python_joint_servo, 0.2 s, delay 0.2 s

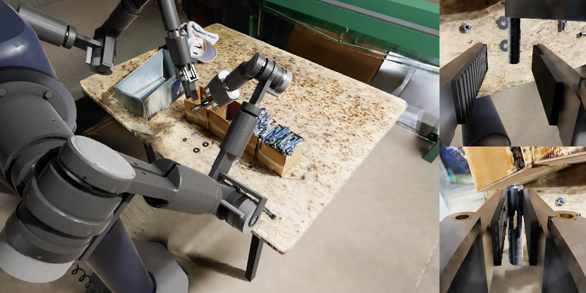R joints -54 88 81 -96 51 109 39, 494 -42 167, 7 66 -75, -6 -74 -67, 12. L joints -142 -104 141 -92 -49 110 -72, 458 -11 199, -3 -34 -94, -8 -94 34, 34. Camera 9 -657 766, 46 52 -72, 75 -67 0
right.servo_j([-0.949, 1.536, 1.413, -1.674, 0.896, 1.909, 0.687])
right.gripper.move(0.012)
left.servo_j([-2.476, -1.810, 2.455, -1.603, -0.861, 1.918, -1.260])
left.gripper.move(0.034)

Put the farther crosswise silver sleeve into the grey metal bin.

right.servo_j([-0.946, 1.542, 1.409, -1.669, 0.892, 1.906, 0.688])
right.gripper.move(0.009)
left.servo_j([-2.485, -1.802, 2.473, -1.602, -0.875, 1.900, -1.272])
left.gripper.move(0.036)
